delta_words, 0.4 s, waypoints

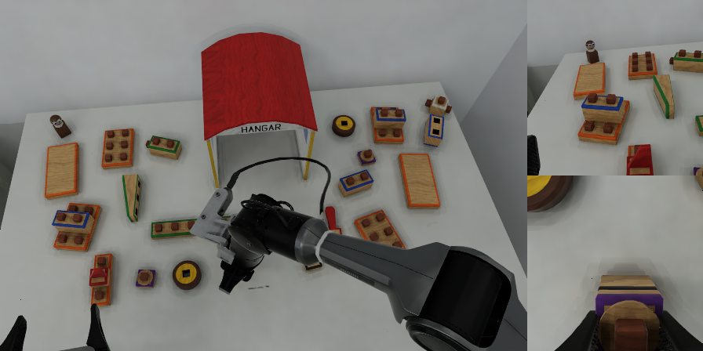R -39 722 243, -15 99 8, 45 0 89, 31. L -284 598 116, -21 24 95, 98 9 19, 94. Camera 772, 0 86 51, 100 0 0

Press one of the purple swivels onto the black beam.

R up 2 close 31
